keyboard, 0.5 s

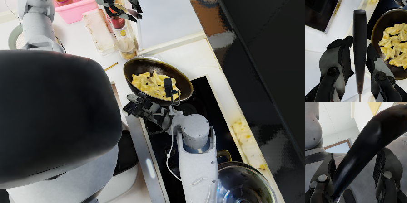R -73 671 187, -82 31 49, 17 94 -30, 58. L -47 482 392, 79 52 -33, -58 46 -67, 16. Camera 1026, 0 96 27, 100 0 0

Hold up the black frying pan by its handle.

R> a3 r11 s3 k5 q7 j6 x40 L> d1 s2 i1 j1 x16
